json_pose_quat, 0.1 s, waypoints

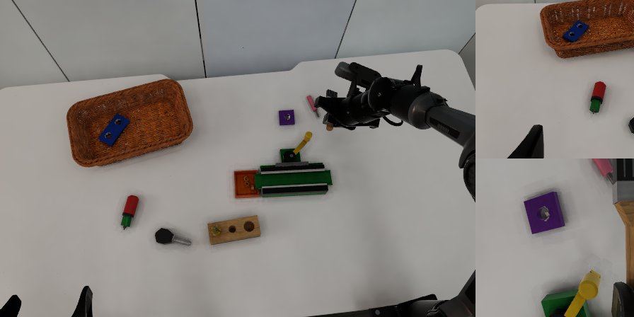R 438 -235 119, 29 20 -94, -34 -89 -30, 14. L 124 307 279, 85 -5 -52, -3 -100 4, 100. Camera 76 34 846, 38 -6 -92, -14 -99 0
{"right": {"position": [0.438, -0.235, 0.119], "rotation": [0.128, -0.965, 0.193, -0.123], "gripper": 0.014}, "left": {"position": [0.124, 0.307, 0.279], "rotation": [0.026, 0.871, -0.004, 0.490], "gripper": 0.100}}

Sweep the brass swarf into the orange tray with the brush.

{"right": {"position": [0.472, -0.288, 0.059], "rotation": [0.017, -0.986, 0.030, -0.166], "gripper": 0.000}}
